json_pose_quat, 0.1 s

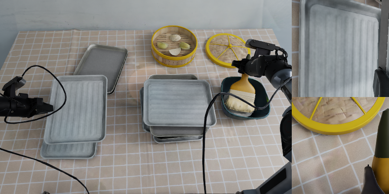R 478 -413 112, 56 -19 -80, -33 -94 0, 31. L 303 323 133, 33 -53 -78, 0 -83 56, 6. Camera -3 -2 727, 50 -1 -86, -2 -100 0
{"right": {"position": [0.478, -0.413, 0.112], "rotation": [0.051, 0.937, -0.158, 0.309], "gripper": 0.031}, "left": {"position": [0.303, 0.323, 0.133], "rotation": [0.289, 0.943, 0.051, 0.160], "gripper": 0.006}}

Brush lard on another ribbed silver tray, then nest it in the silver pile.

{"right": {"position": [0.476, -0.413, 0.101], "rotation": [0.052, 0.938, -0.160, 0.303], "gripper": 0.000}, "left": {"position": [0.289, 0.364, 0.081], "rotation": [0.313, 0.941, 0.037, 0.125], "gripper": 0.000}}
